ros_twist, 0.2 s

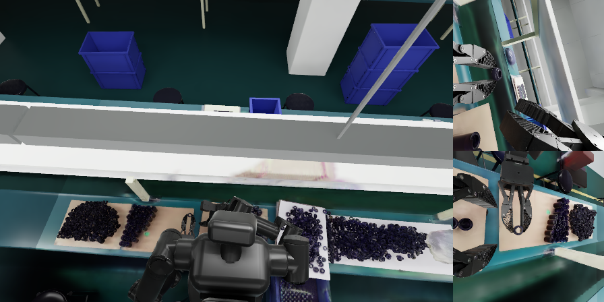R 255 166 186, 0 64 -77, 100 -1 -1, 69. L 260 242 150, 100 2 -2, 1 -97 -26, 22. Camera -102 19 1545, 51 2 -86, 6 -100 1

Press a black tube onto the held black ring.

right_twist: {linear: {x: -0.015, y: -0.105, z: -0.049}, angular: {x: -0.29, y: 0.02, z: -0.01}}
right_gripper: {position: 0.070}
left_twist: {linear: {x: 0.000, y: 0.000, z: 0.000}, angular: {x: 0.00, y: 0.00, z: 0.00}}
left_gripper: {position: 0.017}
